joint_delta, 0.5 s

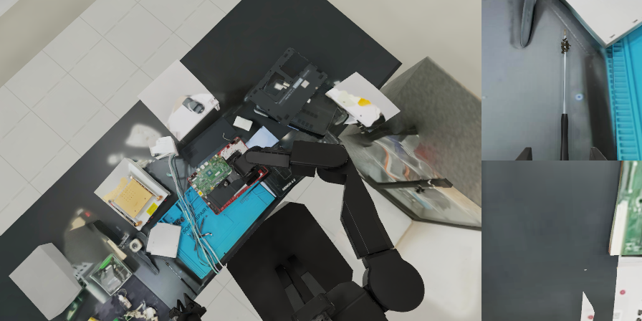R joints -66 19 89 -62 -51 49 63, 484 -88 53, 2 1 -100, 99 13 2, 92. L joints -49 -57 0 136 52 46 -22, 215 378 122, 70 12 -71, 18 -98 0, 29. Camera 404 -21 1194, 10 -7 -99, -58 -81 0

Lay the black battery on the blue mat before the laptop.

R507490504510503504498501 L500500500500500500500501
